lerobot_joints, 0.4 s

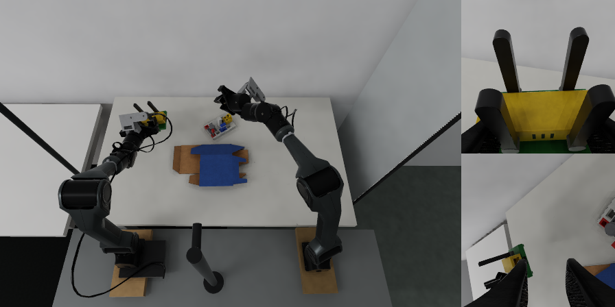R joints 24 111 -97 38 37 29, 471 24 234, 45 66 -60, -21 -58 -79, 33. L joints 0 92 -40 12 -28 -23, 440 307 154, 92 -7 -39, 1 -98 22, 68. Camera -160 -27 1014, 48 1 -88, 3 -100 0
{"right_j1.pos": 24.2, "right_j2.pos": 111.3, "right_j3.pos": -97.4, "right_j4.pos": 38.4, "right_j5.pos": 37.2, "right_j6.pos": 28.9, "right_grip.pos": 35, "left_j1.pos": -0.2, "left_j2.pos": 92.0, "left_j3.pos": -39.9, "left_j4.pos": 12.2, "left_j5.pos": -27.6, "left_j6.pos": -23.1, "left_grip.pos": 72}

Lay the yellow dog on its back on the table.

{"right_j1.pos": 25.6, "right_j2.pos": 113.2, "right_j3.pos": -96.6, "right_j4.pos": 32.8, "right_j5.pos": 35.7, "right_j6.pos": 20.0, "right_grip.pos": 34, "left_j1.pos": 2.1, "left_j2.pos": 95.9, "left_j3.pos": -40.8, "left_j4.pos": 10.0, "left_j5.pos": -23.3, "left_j6.pos": -9.8, "left_grip.pos": 43}
